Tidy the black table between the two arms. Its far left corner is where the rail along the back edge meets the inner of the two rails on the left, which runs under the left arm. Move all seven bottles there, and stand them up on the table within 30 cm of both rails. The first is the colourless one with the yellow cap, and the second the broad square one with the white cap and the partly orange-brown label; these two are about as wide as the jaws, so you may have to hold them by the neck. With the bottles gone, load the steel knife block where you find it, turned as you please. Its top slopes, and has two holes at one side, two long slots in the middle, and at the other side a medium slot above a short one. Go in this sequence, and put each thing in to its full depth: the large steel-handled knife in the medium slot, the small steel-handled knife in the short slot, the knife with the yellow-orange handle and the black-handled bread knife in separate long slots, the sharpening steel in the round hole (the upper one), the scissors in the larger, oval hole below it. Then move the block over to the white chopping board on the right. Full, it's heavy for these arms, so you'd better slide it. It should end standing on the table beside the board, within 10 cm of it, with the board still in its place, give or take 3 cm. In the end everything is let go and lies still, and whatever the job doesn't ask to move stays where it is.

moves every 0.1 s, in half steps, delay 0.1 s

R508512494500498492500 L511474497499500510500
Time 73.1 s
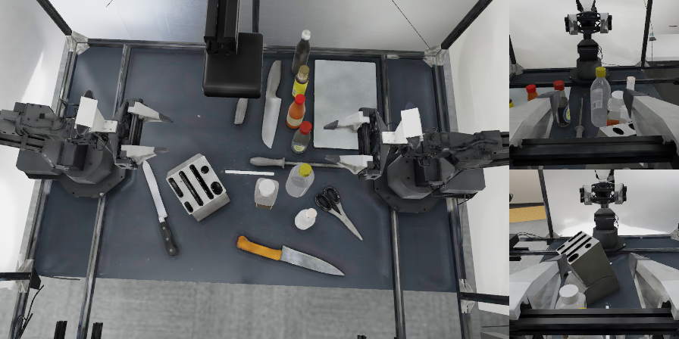C575 R539678313400494501501501600063 L455680317600497493493500400062

R516526488496496483500 L521450495497500519500
R526528480496494478500 L535424488498502523500
R532524477496492475500 L545418487498504526500
R532520477497492476500 L548422486501504525500
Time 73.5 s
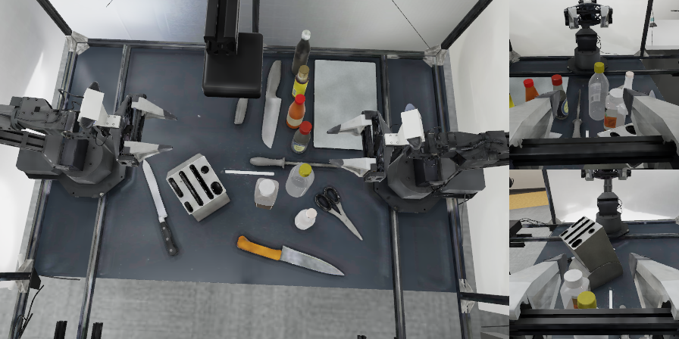C575 R542682311400504499499503600063 L459675316599510493493498400062

R533480476499492477500 L556434486504506525500
R536440476499492480500 L566446487507508525500
R534428480499494486500 L563454487507508522500
R532442491504498484500 L566468493509508519500
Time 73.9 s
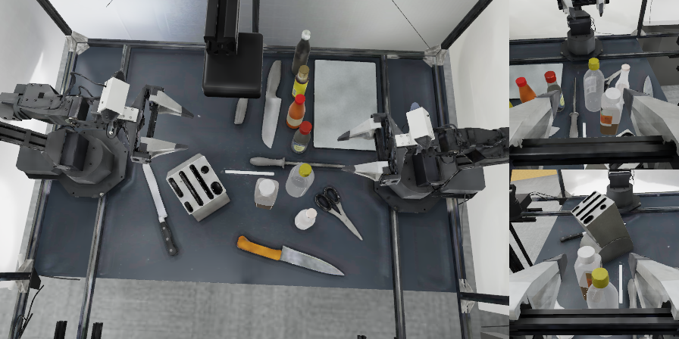C575 R547682307402518493494506600063 L468668314596527490489499401062

R528456502505502480500 L573480494512508516500
R526462507506504478500 L576488496514508518500
R519488512506504478500 L576498496511506515500
R512514519505506477500 L573506497509506514500
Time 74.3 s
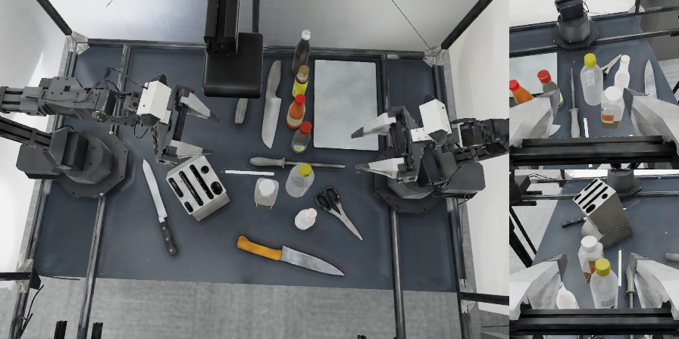C575 R553675307405531493494505600063 L481668311590542486483504402062

R507530525503510476500 L572512498508504512500
R502518521501508484500 L548498501504502504500
R503520514501506484500 L544506499501500501500
R502524518502508483500 L550514499500498500500
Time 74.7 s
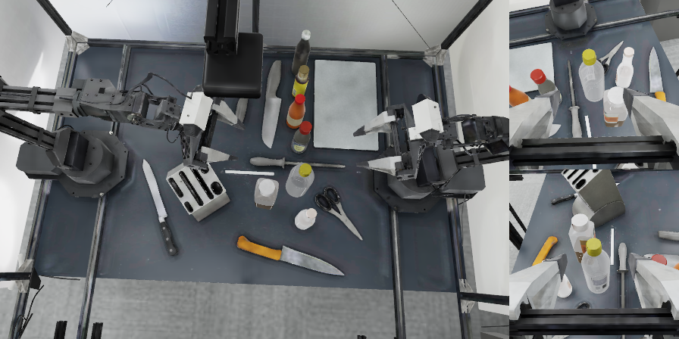C575 R555680310410544497498503600063 L494675310584553486479506402062

R504530520503508479500 L557524497500496503500
R501518517502506486500 L540506498
R499510513501504490500 L536510493497496497500
R499508513501504493500 L541518491496494496500
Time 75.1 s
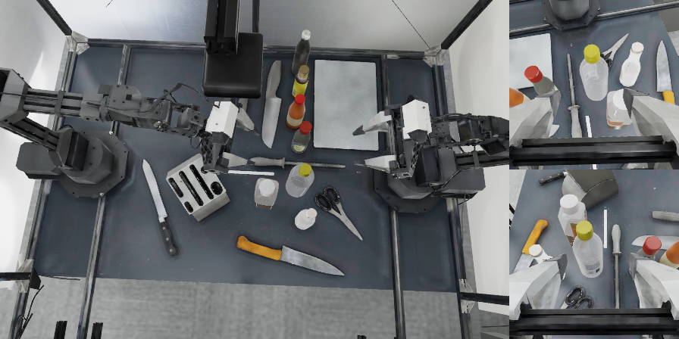C575 R556686312416554501501501600063 L502683310581558488481505402062

R501510511501504490500 L548530492496492496500
R499506510501504493500 L535510491497496494500
R497498506 L536508493497496494500
R497494503 L539512493497494494500
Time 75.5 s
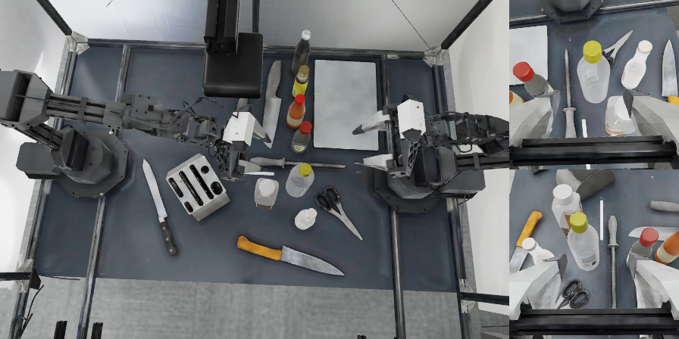C575 R557688313418558502503500600063 L508693309579560489485502401062

R496492502 L541512494497494494500
R496492502 L535504491497496494500
R496492502 L524488495498498493500
R497492500 L522480493498500490500
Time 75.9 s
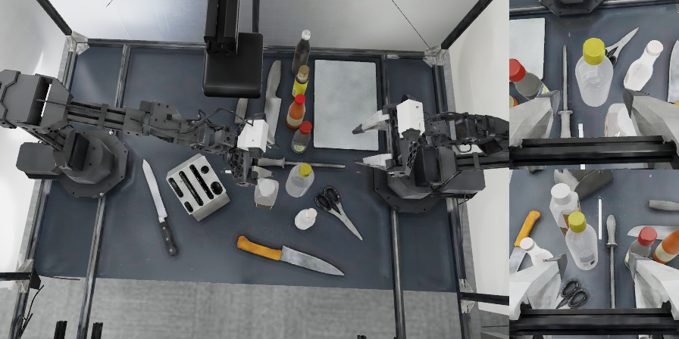C575 R557688314419558503504500600063 L513701308578562491489501401062

R499494501 L524476495498500490500
R499496501 L524476495498500490500
L521474495498500490500
L518470495498500490500
